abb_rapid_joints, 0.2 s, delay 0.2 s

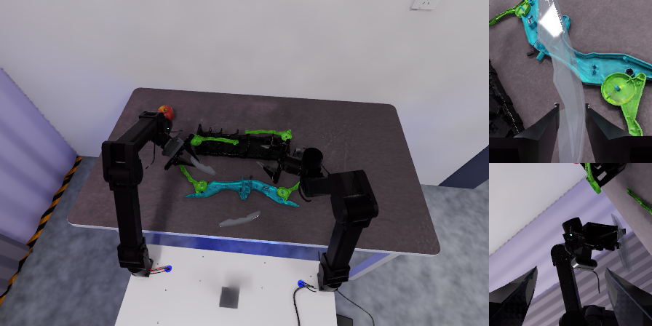R joints 12 106 44 60 -57 127, 380 -74 185, 34 94 -2, -60 20 -77, 62. L joints 1 126 102 -80 47 148, 381 186 106, -17 -73 -66, -67 58 -47, 25. Camera -180 -47 941, 57 4 -82, 7 -100 0
T_ROB_R: MoveAbsJ [11.7,105.6,44.2,59.7,-56.7,126.8], vmax, fine, tool0;
T_ROB_R: g_MoveTo 61.9;
T_ROB_L: MoveAbsJ [0.8,126.5,102.3,-79.9,46.7,147.6], vmax, fine, tool0;
T_ROB_L: g_MoveTo 25.1;

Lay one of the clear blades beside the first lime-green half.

T_ROB_R: MoveAbsJ [9.5,101.5,48.3,39.6,-49.8,100.6], vmax, fine, tool0;
T_ROB_R: g_MoveTo 62.3;
T_ROB_L: MoveAbsJ [2.9,130.3,107.0,-82.9,34.8,153.8], vmax, fine, tool0;
T_ROB_L: g_MoveTo 12.1;
